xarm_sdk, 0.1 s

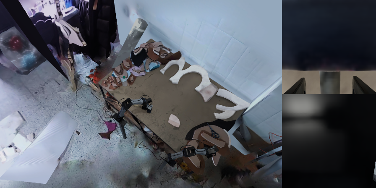R 378 -735 22, 40 -18 -90, -42 -91 0, 81. L 339 224 34, 10 -13 -99, -94 -34 -5, 49. Camera -509 -392 2525, 35 29 -89, 64 -77 0
right.set_servo_cartesian([377.6, -735.3, 21.5, 179.8, -26.0, -24.4])
right.set_gripper_position(697)
left.set_servo_cartesian([339.4, 223.6, 34.1, -177.0, -9.1, -70.4])
left.set_gripper_position(423)

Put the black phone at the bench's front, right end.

right.set_servo_cartesian([377.5, -735.4, 15.6, 180.0, -25.3, -24.5])
right.set_gripper_position(613)
left.set_servo_cartesian([339.8, 224.2, 34.1, -177.1, -8.6, -70.5])
left.set_gripper_position(429)
